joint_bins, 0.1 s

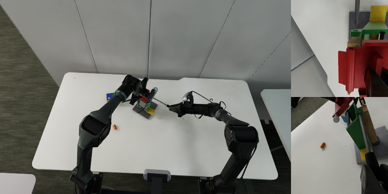R joints 2 112 -62 82 59 -99, 391 -105 180, 23 87 -44, 76 -45 -48, 14. L joints -28 118 -107 0 60 91, 452 71 214, 34 -18 -92, -79 47 -38, 7. Camera -80 48 1042, 53 0 -85, 4 -100 3

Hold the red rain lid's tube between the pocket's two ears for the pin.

128 128 128 128 128 128 0 128 128 128 128 128 128 0
